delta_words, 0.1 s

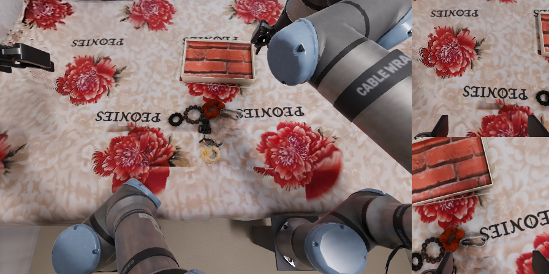R 188 443 437, -6 97 24, 96 12 -25, 87. L -375 344 308, -2 88 47, 100 1 3, 88. Camera 763, 0 92 39, 100 0 0

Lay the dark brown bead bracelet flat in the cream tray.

R left 104 down 76 away 25 tipnear 8 cw 8 tipleft 1
